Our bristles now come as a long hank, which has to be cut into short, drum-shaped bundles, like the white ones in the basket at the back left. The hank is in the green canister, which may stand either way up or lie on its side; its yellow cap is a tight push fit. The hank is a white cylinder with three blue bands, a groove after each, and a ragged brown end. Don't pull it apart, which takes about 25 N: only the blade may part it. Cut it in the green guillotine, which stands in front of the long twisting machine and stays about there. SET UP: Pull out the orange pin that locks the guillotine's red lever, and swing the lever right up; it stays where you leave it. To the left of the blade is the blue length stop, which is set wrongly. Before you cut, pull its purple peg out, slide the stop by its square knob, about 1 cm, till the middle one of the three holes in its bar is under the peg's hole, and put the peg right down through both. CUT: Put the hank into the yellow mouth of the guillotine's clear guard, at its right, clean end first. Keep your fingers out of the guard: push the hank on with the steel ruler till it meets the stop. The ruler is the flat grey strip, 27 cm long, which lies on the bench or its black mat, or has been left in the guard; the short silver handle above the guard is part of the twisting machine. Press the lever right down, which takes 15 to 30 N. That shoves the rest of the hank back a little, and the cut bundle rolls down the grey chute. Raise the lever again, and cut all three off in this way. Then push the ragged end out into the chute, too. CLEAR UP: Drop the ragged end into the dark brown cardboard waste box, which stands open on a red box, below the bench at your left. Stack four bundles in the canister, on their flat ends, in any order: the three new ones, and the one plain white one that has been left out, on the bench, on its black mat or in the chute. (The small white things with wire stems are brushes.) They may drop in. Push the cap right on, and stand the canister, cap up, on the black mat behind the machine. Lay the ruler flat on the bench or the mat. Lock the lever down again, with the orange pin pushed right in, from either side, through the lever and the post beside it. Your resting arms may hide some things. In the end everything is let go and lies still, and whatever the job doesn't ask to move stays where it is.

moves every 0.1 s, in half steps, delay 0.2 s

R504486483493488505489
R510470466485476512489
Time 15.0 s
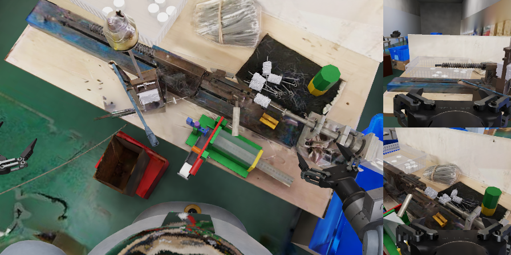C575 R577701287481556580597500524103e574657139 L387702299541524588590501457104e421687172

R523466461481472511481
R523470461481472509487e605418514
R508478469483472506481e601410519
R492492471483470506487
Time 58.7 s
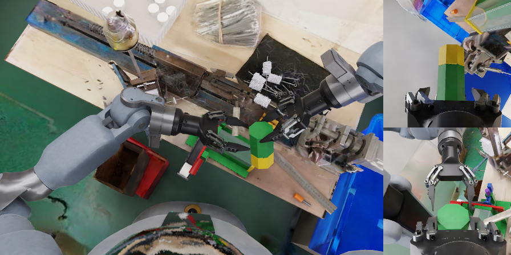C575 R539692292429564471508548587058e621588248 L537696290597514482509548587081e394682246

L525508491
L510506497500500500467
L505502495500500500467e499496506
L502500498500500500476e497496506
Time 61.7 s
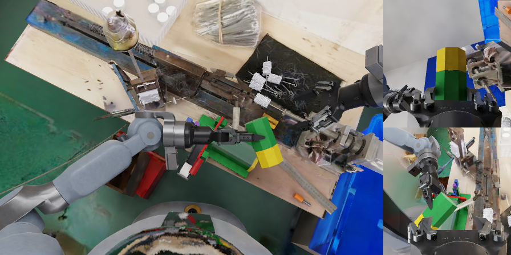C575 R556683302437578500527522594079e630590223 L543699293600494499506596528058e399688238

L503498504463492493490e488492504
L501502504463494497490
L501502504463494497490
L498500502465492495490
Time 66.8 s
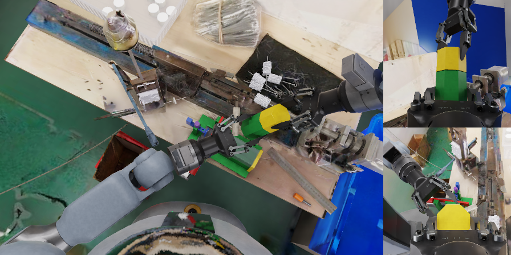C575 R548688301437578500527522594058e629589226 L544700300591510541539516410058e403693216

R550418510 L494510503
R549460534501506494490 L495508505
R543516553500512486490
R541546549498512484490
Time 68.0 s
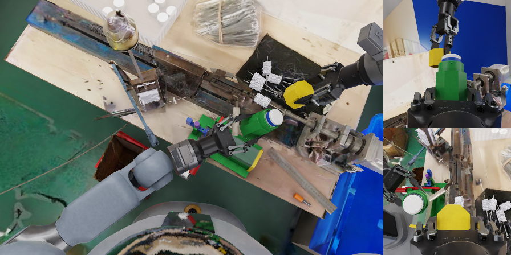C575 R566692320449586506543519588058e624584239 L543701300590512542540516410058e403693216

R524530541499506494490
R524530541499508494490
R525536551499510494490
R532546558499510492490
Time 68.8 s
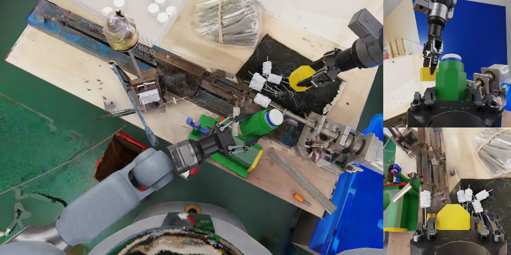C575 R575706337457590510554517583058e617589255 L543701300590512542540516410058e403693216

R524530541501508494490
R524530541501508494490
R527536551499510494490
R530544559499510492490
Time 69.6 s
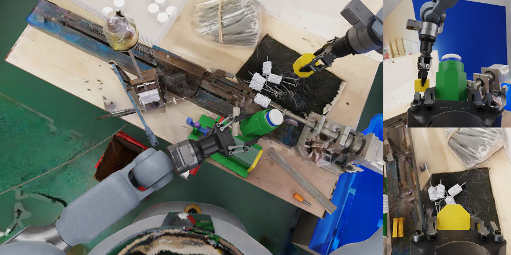C575 R584720355466593513564513575058e608600270 L543701300590512542540516410058e403693216

R521530538501508494490
R521534536501508494490
R526546541499510490490
R524558545498512486490
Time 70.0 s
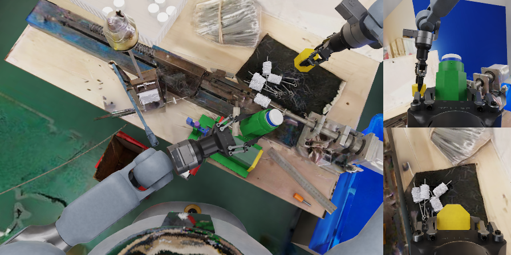C575 R588728363471595515569510571058e602607277 L543701300590512542540516410058e403693216

R516534530499508492490
R515536520499508490490
R515546518500510486490
R506552515498508486490
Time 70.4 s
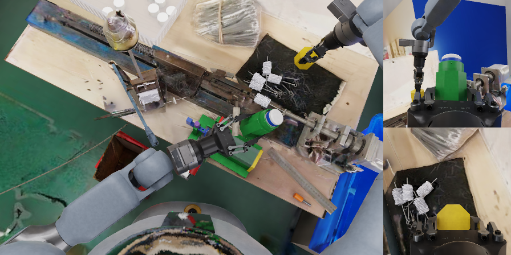C575 R592737369480597514574506567058e595616283 L543701300590512542540516410058e403693216

R506542511499506490490
R510530515501506492490
R507518507499504494490
R501516504
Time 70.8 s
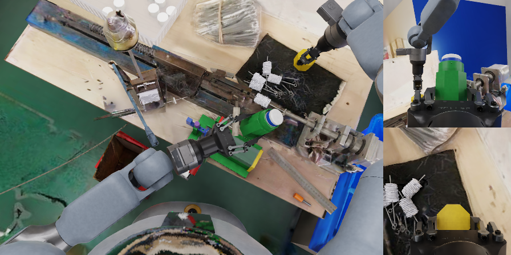C575 R593746371488598514578500563058e591622285 L543701300590512542540516410058e403693216

R501514504
R502516502
R500514502e485508508
R499514504e483506508
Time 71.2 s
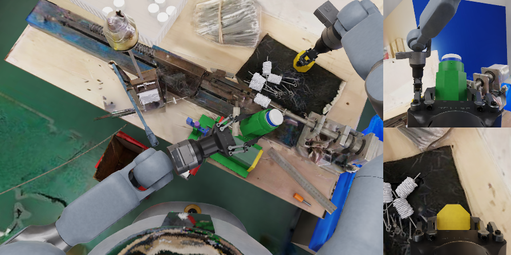C575 R593749371489598514578500563058e588625286 L543701300590512542540516410058e403693216

R504514501
R504512501
R502510502
R500504502
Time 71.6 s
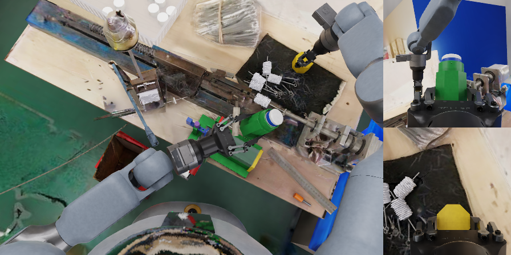C575 R593752371489598514578500563058e586627287 L543701300590512542540516410058e403693216

hold
hold
hold
R500500502502500500519 L508498499487500492490
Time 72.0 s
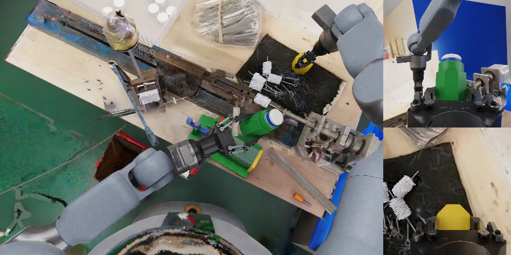C575 R593753371489598514578500563058e586628287 L543701300590512542540516410058e403693216

R500500502502500500518 L516496496476502485490
R500500500500500500515 L520498497470500484490
R502498502500500500505 L518500500470500484490
R504468497 L518498500471502482490
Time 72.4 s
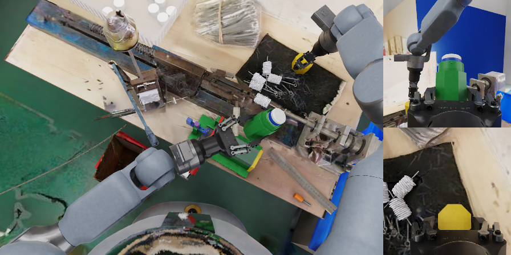C575 R593753371489598514578500563074e587626287 L545700299591510539540500408058e406695216

R505442491 L516500502472502484490
R505448495 L510504503481500490490
R495462474499496506500 L510502499485500492490e522508485
R481466448496494513500e534438481 L510502499483500490490
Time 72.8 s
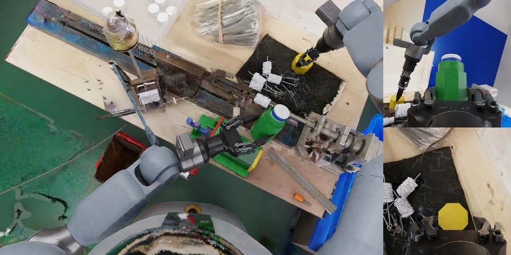C575 R594744371489598515578499562075e590619285 L549699299593506537537479409058e411697214

R484452442496494517500e539430473 L512500498481500490490
R487466461497494510500 L508504501487500494490
R485470460497494510500 L504502499494500497490
R477462451498492514500 L500504502
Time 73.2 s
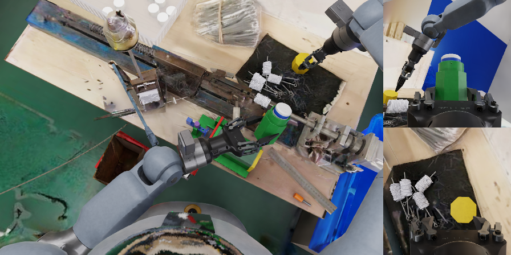C575 R592737363480597513576507565075e597608281 L551698299593504536535468412058e414698212

R483450444498492516500
R487468461497496510500
R483470460497496510500
R479460450498494514500
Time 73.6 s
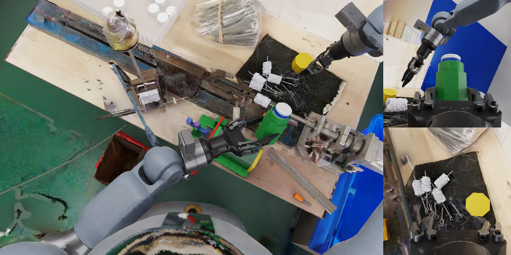C575 R588729354471595511572514568075e603600275 L551698299593504536535467413058e414698212

R483452444498494516500 Le491498509
R487468461497494510500 Le491498509
R483470460497496510500
R480460452500496514500
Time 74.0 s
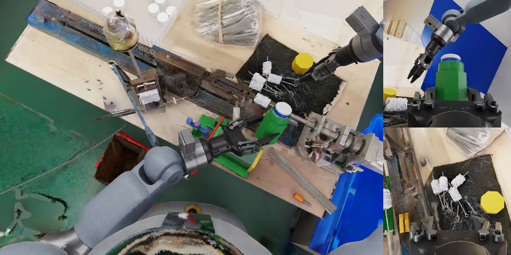C575 R585721345462592508567522571075e609595268 L551699299593504536535466413058e414698212

R480454442498496516500
R485470460499496510500
R483470462499498510500
R477464451500500514500
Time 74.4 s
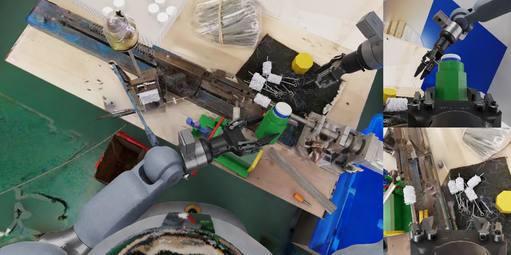C575 R581714336453588506563528572075e614591260 L551699299593504536535466413058e414698213

R476456443500500516500e543494430
R482472458500498512500e530500450
R477470463502500512505
R474462453502500514505
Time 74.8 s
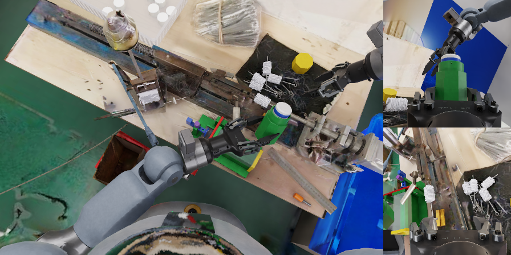C575 R578707327445584506560534572075e620589250 L551699299593504536535466413058e414698213

R472458441502500516500
R480474458502500512500
R476474459500498514500
R471466449500496516500
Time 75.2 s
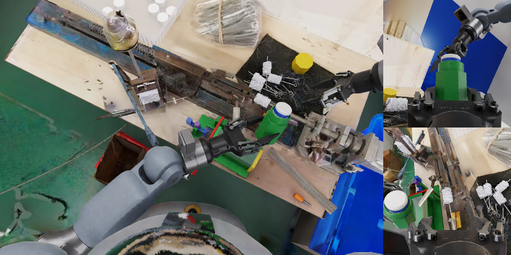C575 R573700319438578508558539572079e625589239 L551699299593504536535466413058e414698213

R471462447500494518500
R477472461500496512500
R482478470499496510500 Le493498507
R480480470500494512500 Le493498507
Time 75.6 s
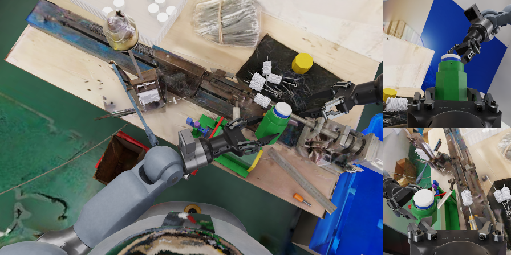C575 R569694310430571506551545573079e628591231 L551699299593504536535466413058e413698213

R482482472499494510500
R485486478499494508500
R487488481501496506500e508516483
R492492485501498506500e508516481
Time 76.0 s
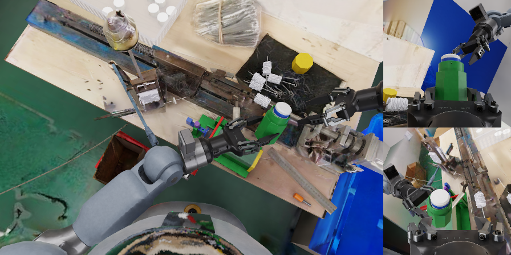C575 R565690305425566502545549575079e630592226 L551699299593504536535466413058e413697214

R490490487501498506500
R491490491501496504500
R491492489
R492494489501498504500
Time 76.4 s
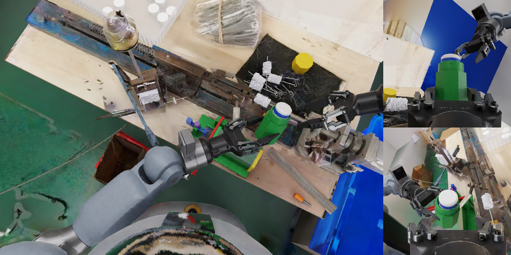C575 R563688302422563501542550576079e631594224 L551699299593504536535466413058e413697214

R495494491
R497500494
R497500496
hold
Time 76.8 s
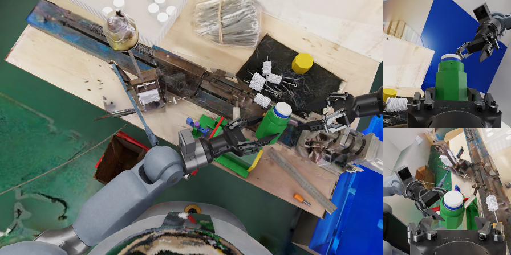C575 R563687301421562501540551576079e631595223 L551699299593504536535466413058e413697214

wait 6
R478514503
R454530504
R437536500498496500500
R437538500
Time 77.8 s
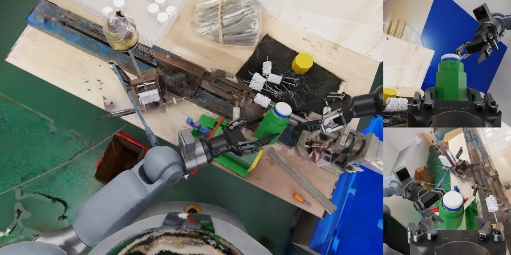C575 R559690302422562502541550576079e630595225 L551699299593504536535466413058e413697214

R458526500
R475516495
R490506499498500500468
R494500499498500500468
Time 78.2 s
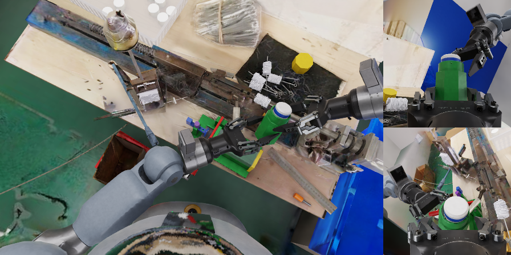C575 R550695302422562500540550576079e629594232 L551699299593504536535466413058e413697214

R496500501500500500476
R496498499500498502490
R496498499500498502490
R496498499500498502490
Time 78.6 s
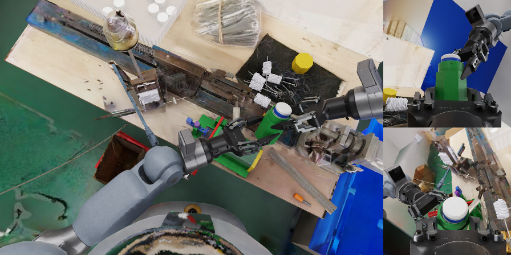C575 R550696302422562500540551576058e628594233 L551699299593504536535466413058e413697214

R496498499 L500500498500500500523
R496498499 L500500498500500500523
L500502498500500502518
L500504500500500502506
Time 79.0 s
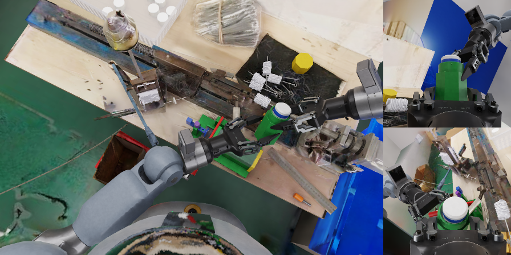C575 R549696301421562499539551576058e628594233 L551698299593504536535466413075e413697214

L500504500
L500504500
L500504498
L479502491
L457502483
R505502489503488492490 L445498481
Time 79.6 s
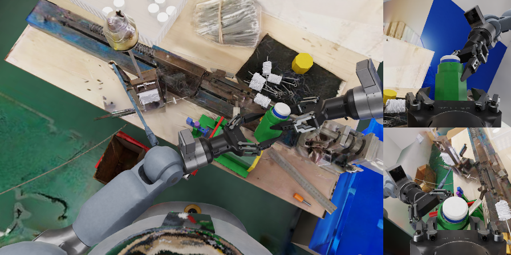C575 R549696302421562499539551577058e628593234 L550698298593504536535467413080e411696213

R509502479506476483490 L447494481
R511500476507470479490 L472486484504512503500
R511500474507468479490 L494480487511526509500
R511500474508468481490 L503470496516530512496
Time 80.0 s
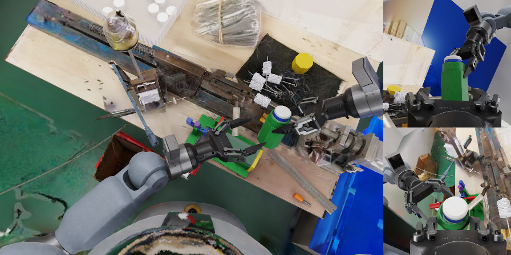C575 R551696298428569491533545583058e627590236 L541699293594506533533467411080e403693213

R509500475508468481490e488478514 L503476494514530512500
R509502475507470479490 L507476491514528512494e495494567
R507500475508470481490 L505480493514528512500e501492568
R509498475508468481490 L507478489514526512495
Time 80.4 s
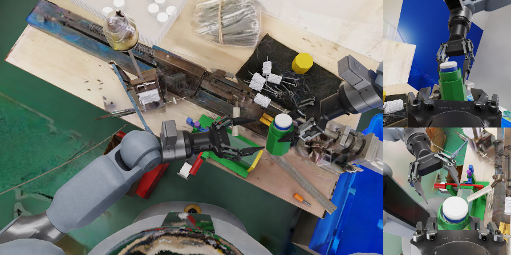C575 R553697293443579480519537591058e623584240 L542694292599512512515479403076e400691225

R511500474508468481490 L507480491516524514500
R511500474508470481490 L514482480518518516488
R509500475506474483490 L517482478518510514490
R506500483504482487490 L515484476511506509493
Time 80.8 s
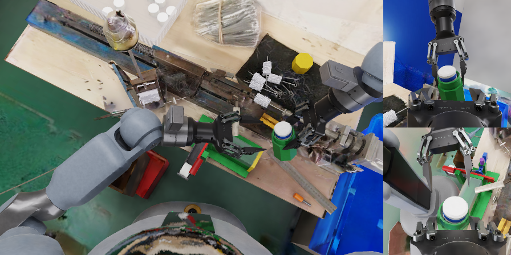C575 R555697288459587473503530595058e620579242 L543690290598522498500490400069e400689237

R508502485504482487490 L510486483511510507500
R510504485504480485490 L508486483511514509500e496480549
R508502485504482487490 L506486485509514507500e497478551
R505500491503488492490e496494501 L503492492507510505500
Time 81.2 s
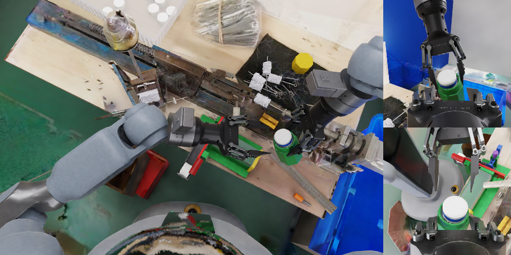C575 R557697284471591471492528596058e617575244 L546688286596528493494498400063e400687244

R505500493505488493490 L501496492504510503500
R505502489505486491490 L501496492505514505500
R506502485505484489490 L501492494507516505500
R509500489505484489490 L501490496507516505500
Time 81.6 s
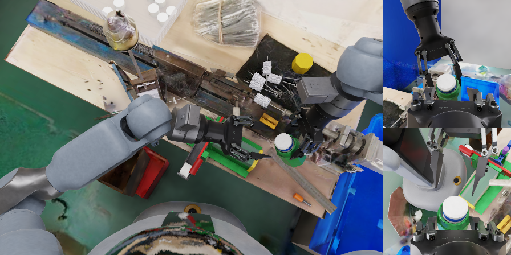C575 R557698282479593471484526595058e615573245 L546686283594532486485501401063e400684251

R505500493503492494490 L501496496503508504500e498482531
Le494488515
hold
R503500504
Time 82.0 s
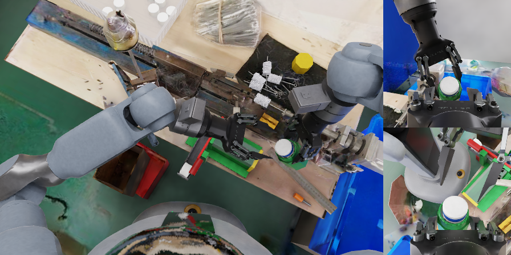C575 R558698280486595471479526594058e613571246 L546685283592535481479503402063e401681257

R503500504
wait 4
L508500503
L519500504501502504500
L530506498
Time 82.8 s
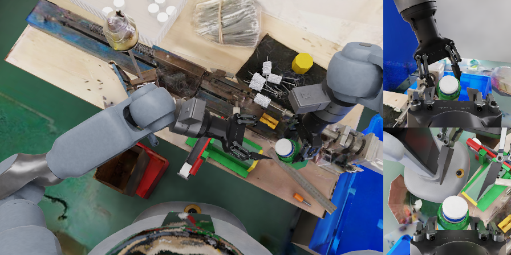C575 R558698281486595472479525594058e613570246 L546685283592535481479503402063e401681258

L538510495
L529514494e516500516
L522510495e508494515
L510506499500500500468
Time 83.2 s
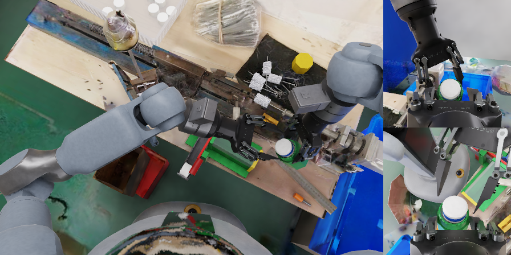C575 R558698281486595472479525594058e613570246 L553686282591536480478503403063e405681261

L504504499500500500468
L502500502500500500476
L502500500500500500490
L502500500500500500490
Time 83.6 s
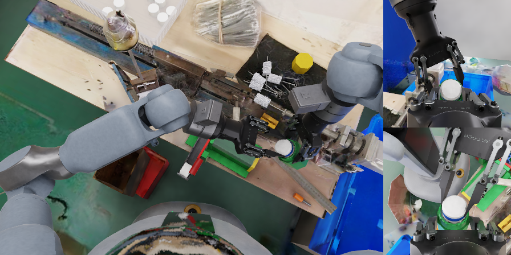C575 R558698281486595472479525594058e613570246 L553687282591536480478503403041e405681262

L502500500500500498490
R502504500 L496490501
R504508499 L490480501
R510514497 L476460505
R513520494 L467444508e470468518
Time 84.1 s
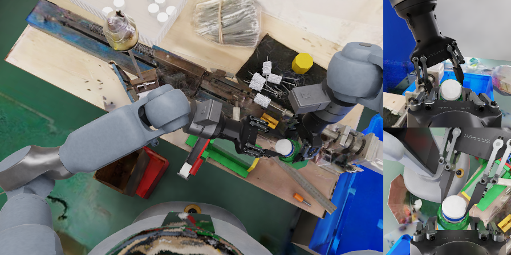C575 R558698281486595472479525595058e613571246 L553686282591536480478503403041e404680262

R514522496 L465438509e464462521
R512522496 L465440507
R512522496 L466440504
R514522496 L465440507
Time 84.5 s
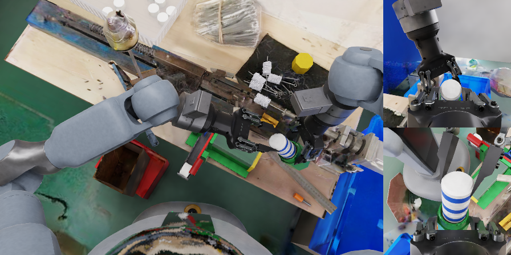C575 R561701280486595472479525594058e614572246 L546676283591536480478502402041e399675264

R526492499499510504490 L474474503495498493490e467476496
R538460499499522506490 L484508502486496488490e467492476
R543446506503526506490 L488534500482496488490
R538448525507524507490 L490536499480496485490
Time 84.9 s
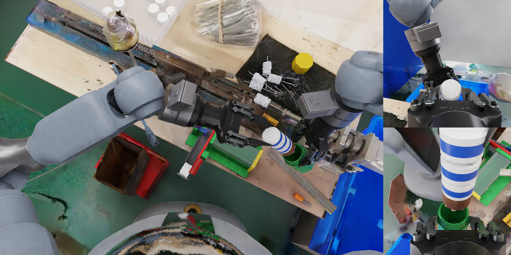C575 R566700280483594472485526595058e617574241 L541670284593531480479500402041e394672263

R532452540507522509490 L488536500478494483490
R526462541507518507490 L488532502482494486490
R522468547509516507490 L488530504484496488490
R519468556509516509490 L488526502482496484490
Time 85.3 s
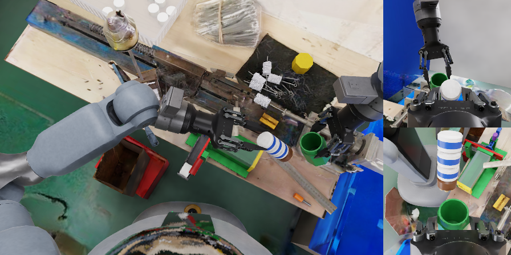C575 R573690286475594479498521598058e622575229 L539678283596518480482488402041e391676254

R520468560511516507490 L486530504480494486490
R518470562511514507490 L488532502482494486490
R515470567511514509490 L488528504482494484490
R515472571511514509490 L488530502480496485490
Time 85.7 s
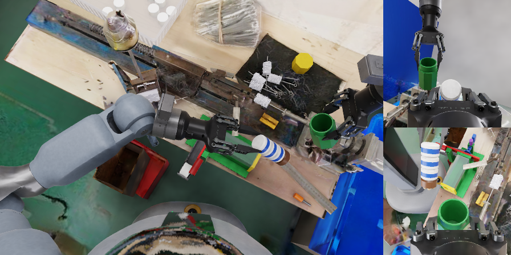C575 R576684296469594488507514599058e623576227 L537683283598506481483479404041e391679247

R517480570513516508490 L488532502480496485490
R518486572513516508490 L488534504480494483490
R516492558511514509490 L490530501482494486490
R518504560511518509490 L488534502480494485490
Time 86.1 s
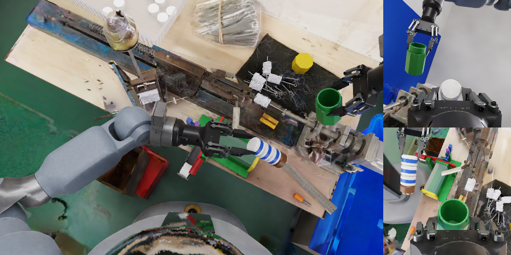C575 R579679311462593500516506598058e624577228 L535689283598492484482467407041e392683241

R521514564511522511490 L486534502477494481490
R518514542507514507490 L490532501484496488490
R519526536505514507490 L494514503494498497490
R518540544507520509490 L498496502
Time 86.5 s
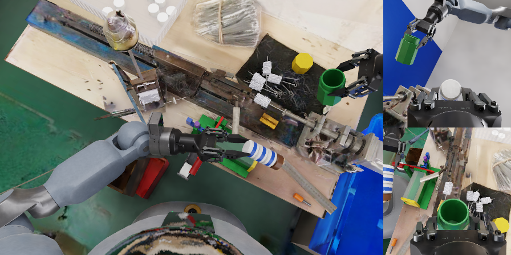C575 R583681321458590511527501596058e625581229 L533696283598481489482457412041e395686236

R520538530505518505490 L500494500
R517544520505516505490e512534500 L500494500
R516554526505518507490 L500494500
R518564518503518510490 L500496500
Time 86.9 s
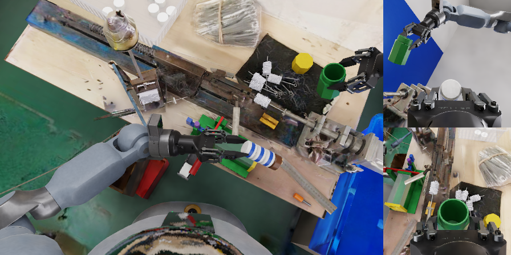C575 R585687329456588521538497593058e626585231 L533696283597480490482457412041e395686236

R518562518503518508490
R520566517503520508490
R522572515503520508490
R522574515503520508490
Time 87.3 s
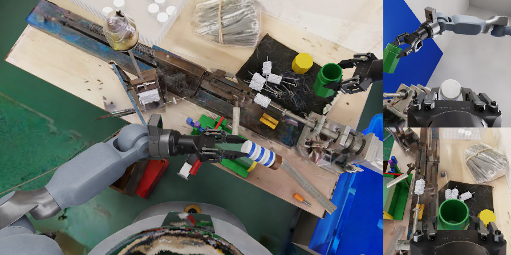C575 R589700333455584529550497587058e628591233 L533696283597480490482457412041e395686236

R522574515503520508490
R522572515503520508490
R522572517503520508490
R520572517503520506490
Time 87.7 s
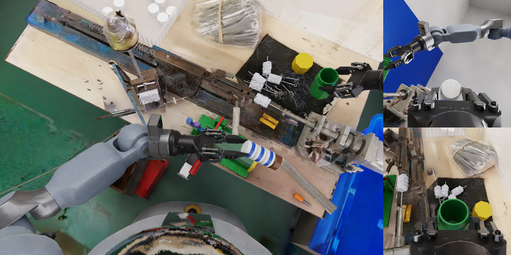C575 R593714337455581538562497579058e628597237 L533696283597480490482457412041e395686236

R522574515503520506490
R520570514503518508490e497544523
R522564513503516506490
R520552512503514504490
